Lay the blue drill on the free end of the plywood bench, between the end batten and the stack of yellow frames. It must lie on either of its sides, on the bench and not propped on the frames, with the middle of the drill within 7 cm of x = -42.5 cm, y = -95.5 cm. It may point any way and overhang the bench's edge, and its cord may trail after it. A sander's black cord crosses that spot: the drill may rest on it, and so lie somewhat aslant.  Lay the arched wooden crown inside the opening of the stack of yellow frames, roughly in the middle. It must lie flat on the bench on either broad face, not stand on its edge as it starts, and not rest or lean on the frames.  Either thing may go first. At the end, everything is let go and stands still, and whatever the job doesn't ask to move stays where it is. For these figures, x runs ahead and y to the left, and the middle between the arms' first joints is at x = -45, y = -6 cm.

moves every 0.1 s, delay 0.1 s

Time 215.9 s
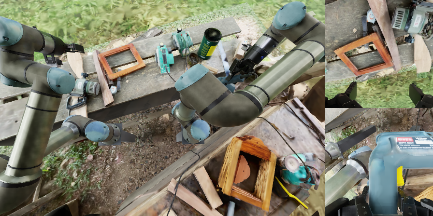C574 R592649328452571449586548486048 L392638368501587550400501500087

R518499498
R517499499500502500490
R517500499
R517500499500502500490
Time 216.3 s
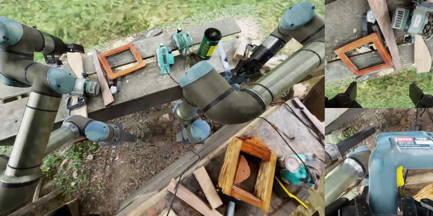C574 R598649327451571450586548484048 L392638368501587550400501500087

R518500498500502500490
R518499498
R519499498499502500490
R518499499499502500490
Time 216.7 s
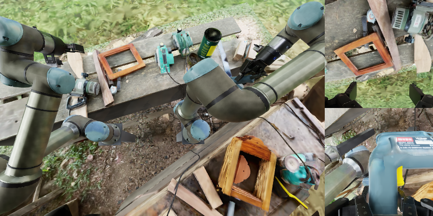C574 R604649327450572452586548482048 L392638368501587550400501500087

R514500499
R513500499500502500490
R515500498
R518500498500502500490
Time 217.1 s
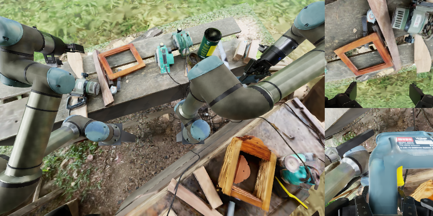C574 R608648326448572453585548480048 L392638368501587550400501500087

R518500498500502500490
R518500498500503500490
R516500498
R516500498500502501490
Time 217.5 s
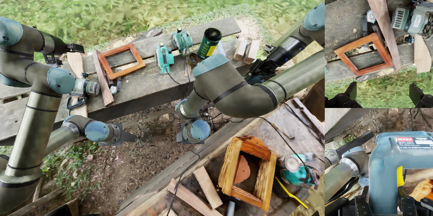C574 R614648326447572455585548477048 L392638368501587550400501500087

R516500498499502501490
R518500498499503500490
R517500498
R518500498500503500490
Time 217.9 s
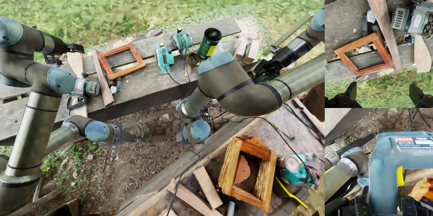C574 R619648325445572456584548475048 L392638368501587550400501500087

R517500498
R517501498500503500490
R517501498500503500490
R518501497500503500490
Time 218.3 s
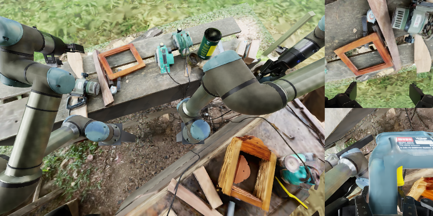C574 R625647325444572458583548472048 L392638368501587550400501500087

R518501498500503500490
R517501497500503500490
R517501498500503500490
R517501497500503501490
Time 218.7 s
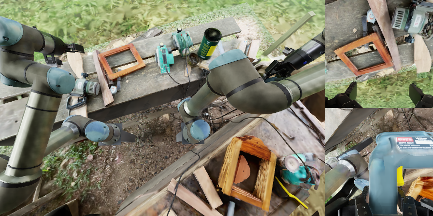C574 R631648324443572461582548469048 L392638368501587550400501500087

R517501497500503501490
R517501496500503500490
R517501497500503500490
R517501497500504500490
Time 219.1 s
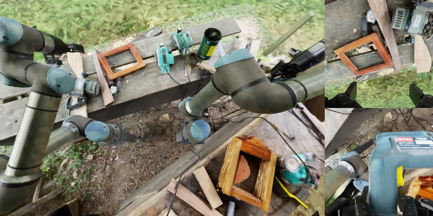C574 R637648323441572464580548466048 L392638368501587550400501500087

R518501497499504500490
R517501497499504500490
R517501497500503500490
R517501496500504500490
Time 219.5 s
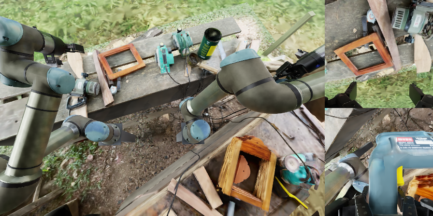C574 R643648322440572467579548462048 L392638368501587550400501500087

R517501496500504500490
R517502495500504500490
R517502496500504501490
R513502497
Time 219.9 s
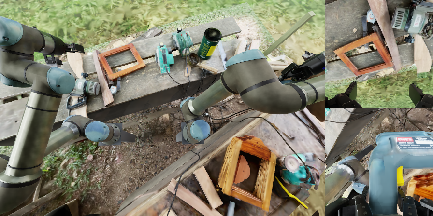C574 R649648320438573470577548458048 L392638368501587550400501500087

R514501497500503500490
R514501495500503500490
R518501494500504500490
R516502495500504500490
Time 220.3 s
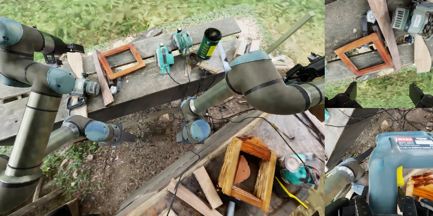C574 R654648319437573473575548455048 L392638368501587550400501500087

R516502495500505500490
R515502496500504500490
R516502495500504500490
R515502495500504500490
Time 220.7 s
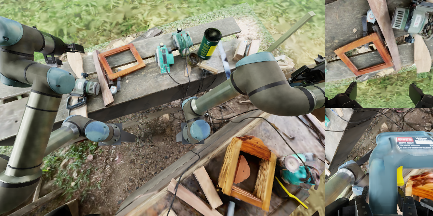C574 R659648317436573477573548451048 L392638368501587550400501500087

R516502493500505500490
R516502494500505500490
R517502494500505500490
R516502494500505500490
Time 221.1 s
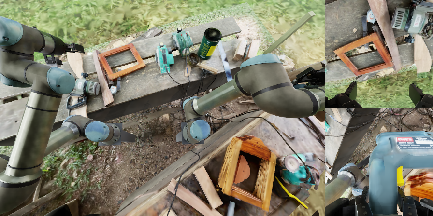C574 R664648315435574481570548447048 L392638368501587550400501500087

R512501495500503500490
R511502495500503500490
R512502494500504500490
R516503492500505500490
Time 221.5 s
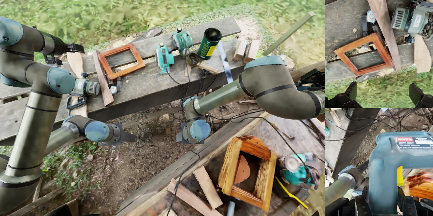C574 R669648314434574485567548444048 L392638368501587550400501500087

R516502492500505500490
R516502493500505500490
R513502493500505501490
R512504492500505500490
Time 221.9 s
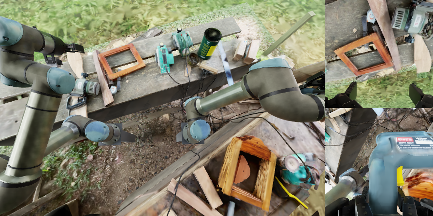C574 R673649311434574489564548441048 L392638368501587550400501500087

R512505491500505500490
R514506490500505500490
R514505490500505500490
R513505490500505500490
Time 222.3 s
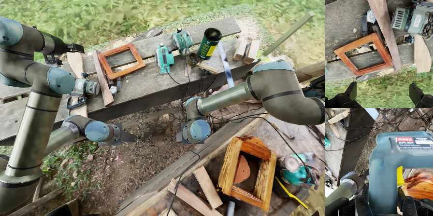C574 R678650308433574494560548436048 L392638368501587550400501500087

R513505489500505500490
R510505492500503500490
R509505491500504500490
R509506491500504500490
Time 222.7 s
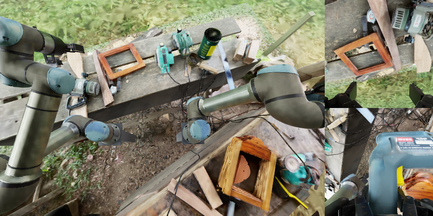C574 R682651305433574498557548433048 L392638368501587550400501500087

R511508488500505500490
R512508489500505500490
R512508488500505500490
R511508488500505500490
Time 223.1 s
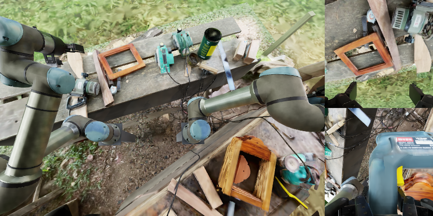C574 R686653301434575502553548430048 L392638368501587550400501500087

R510507487500505500490
R510508487500505499490
R510509487500505500490
R509509488500505500490
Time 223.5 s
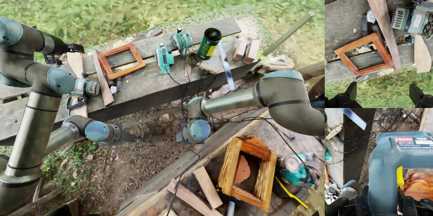C574 R689655297434575506548548427048 L392638368501587550400501500087

R509507488500505500490
R509507488500504500490
R509511492499503499490
R509514496497502498490
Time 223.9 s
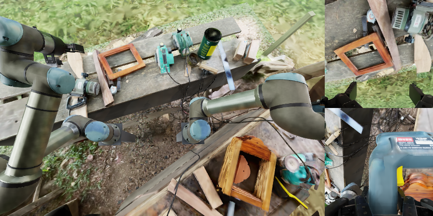C574 R692657293435575510545548425048 L392638368501587550400501500087

R509517499496502497490
R508514499496501497490
R508514499496501497490
R506510499497501498490
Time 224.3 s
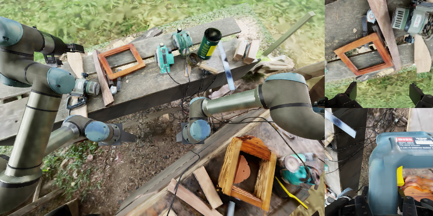C574 R695663292437577509544544422048 L392638368501587550400501500087

R505511501496501497490
R505511502496500497490
R507515503494500497490
R508514502495500497490
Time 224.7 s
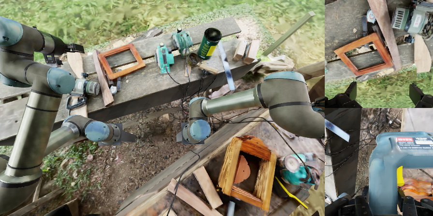C574 R697668293441580505545539419048 L392638368501587550400501500087

R507515502495500497490
R507516502495499497490
R504509502496500498490
R505509502496500498490
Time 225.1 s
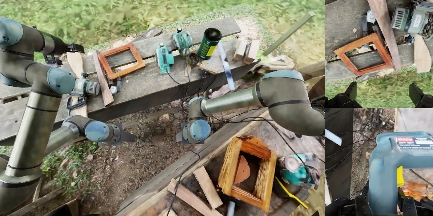C574 R700673294443582501546532417048 L392638368501587550400501500087

R506511501496500497490
R508515502495500496490
R507515502495500497490
R507513503495500497490
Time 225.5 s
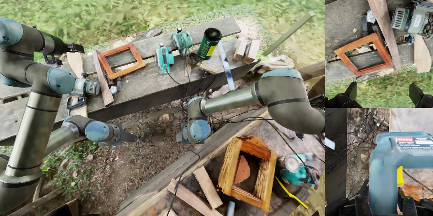C574 R702677294446584497546526416048 L392638368501587550400501500087

R507512502495499497490
R507514502495500497490
R508513502495500497490
R508513502495500497490
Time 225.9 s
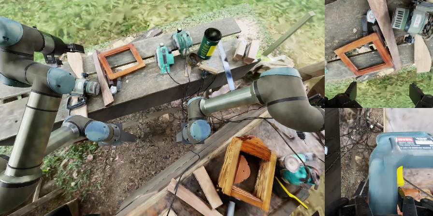C574 R704681296449586492547520414048 L392638368501587550400501500087

R508512502495500497490
R506512502495500498490
R506511502496500498490
R506510501496500498490
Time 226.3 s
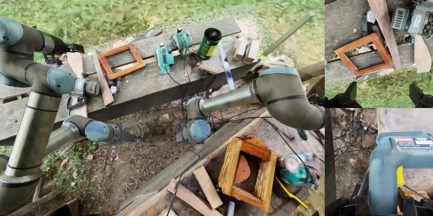C574 R707685297452587487548513413048 L392638368501587550400501500087

R504507500
R504507500
R504507500498499499490
R505508501497499498490
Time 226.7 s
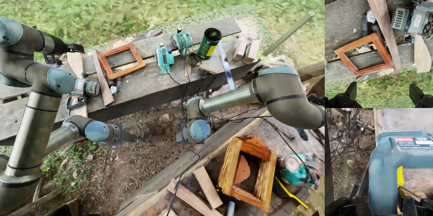C574 R708687297454587485548510413048 L392638368501587550400501500087

R504506501497500498490
R503505501497500499490
R504504500
R504505500498499499490
